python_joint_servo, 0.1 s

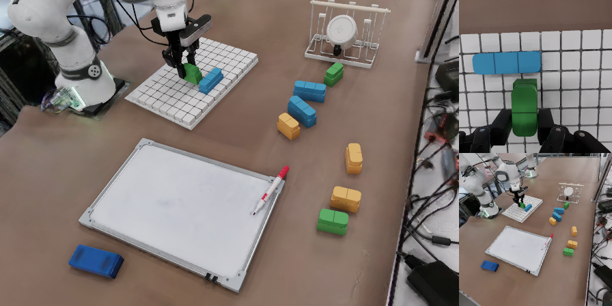R joints 17 -15 7 -167 5 152 32, 308 135 83, -1 2 -100, -20 -98 -1, 30. Camera 878 -592 740, -35 54 -77, 90 42 -11
arm.servo_j([0.296, -0.261, 0.125, -2.920, 0.090, 2.659, 0.557])
arm.gripper.move(0.030)

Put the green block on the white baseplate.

arm.servo_j([0.277, -0.258, 0.128, -2.916, 0.063, 2.651, 0.562])
arm.gripper.move(0.000)
